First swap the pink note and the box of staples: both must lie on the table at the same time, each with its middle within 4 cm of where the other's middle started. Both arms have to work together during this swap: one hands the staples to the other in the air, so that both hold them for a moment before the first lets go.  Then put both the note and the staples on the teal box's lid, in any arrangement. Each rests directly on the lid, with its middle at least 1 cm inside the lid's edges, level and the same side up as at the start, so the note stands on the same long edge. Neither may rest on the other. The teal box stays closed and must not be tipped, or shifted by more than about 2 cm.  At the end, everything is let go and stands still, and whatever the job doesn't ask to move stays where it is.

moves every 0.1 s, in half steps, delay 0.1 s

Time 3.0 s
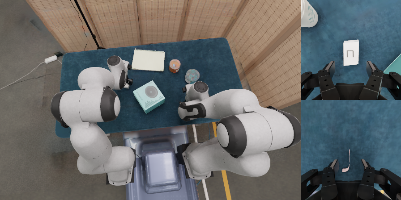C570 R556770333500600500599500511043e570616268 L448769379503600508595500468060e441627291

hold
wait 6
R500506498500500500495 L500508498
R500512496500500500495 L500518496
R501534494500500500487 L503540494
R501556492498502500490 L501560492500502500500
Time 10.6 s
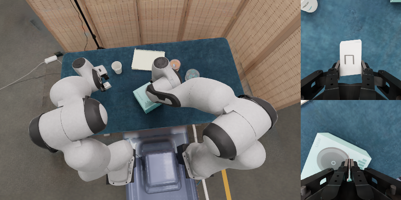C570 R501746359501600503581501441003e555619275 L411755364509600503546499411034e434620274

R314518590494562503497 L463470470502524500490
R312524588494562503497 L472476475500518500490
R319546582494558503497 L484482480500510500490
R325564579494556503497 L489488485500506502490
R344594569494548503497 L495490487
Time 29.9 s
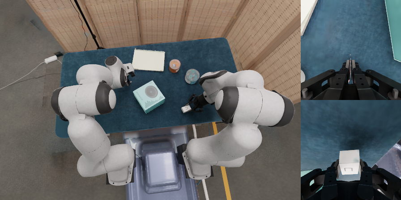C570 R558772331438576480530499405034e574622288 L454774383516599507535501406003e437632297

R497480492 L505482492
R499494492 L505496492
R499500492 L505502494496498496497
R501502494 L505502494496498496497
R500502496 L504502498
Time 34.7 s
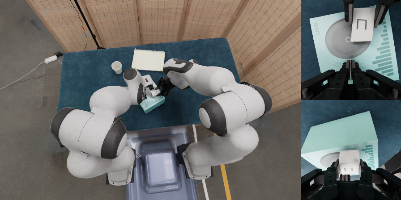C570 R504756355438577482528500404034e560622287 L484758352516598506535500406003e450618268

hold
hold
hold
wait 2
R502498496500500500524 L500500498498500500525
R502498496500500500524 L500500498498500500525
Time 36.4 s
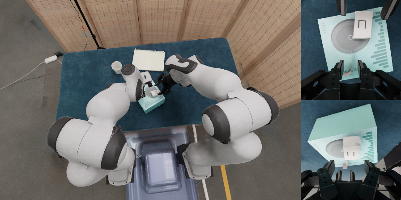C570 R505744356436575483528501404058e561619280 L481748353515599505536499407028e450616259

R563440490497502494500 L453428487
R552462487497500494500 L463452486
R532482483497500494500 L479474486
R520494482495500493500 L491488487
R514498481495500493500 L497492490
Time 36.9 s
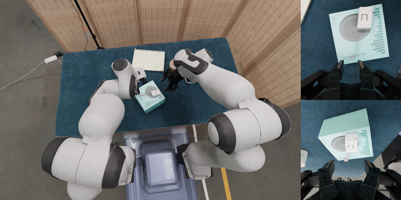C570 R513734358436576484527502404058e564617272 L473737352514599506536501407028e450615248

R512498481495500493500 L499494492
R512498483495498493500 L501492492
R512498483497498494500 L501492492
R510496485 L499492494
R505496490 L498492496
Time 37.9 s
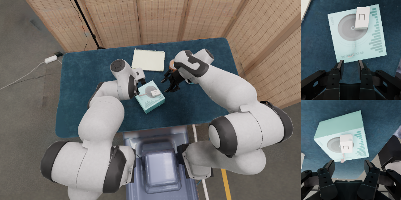C570 R514734355439577482527500404058e564616269 L473736351516598506536500407028e451615245

R500502504
R502502504
R500502504
R500502504
hold
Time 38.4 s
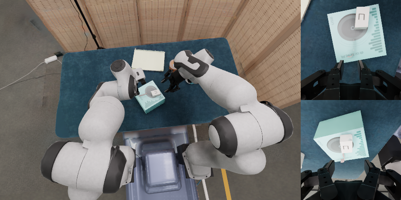C570 R514734355439577482527500404058e564616269 L473736351516599506536500407028e451615245

hold
hold
hold
hold
hold
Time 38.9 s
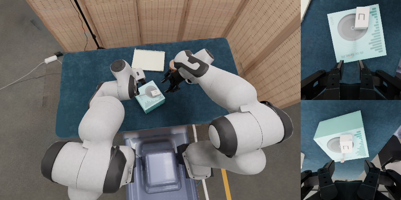C570 R514734355439577482527500404058e564616269 L473736351516599506536500407028e451615245

hold
hold
hold
hold
hold
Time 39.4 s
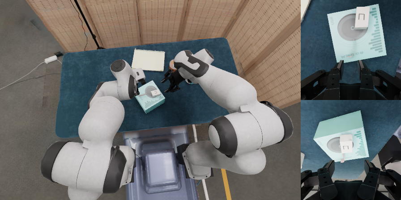C570 R514734355439577482527500404058e564616269 L473736351516599506536500407028e451615245

done
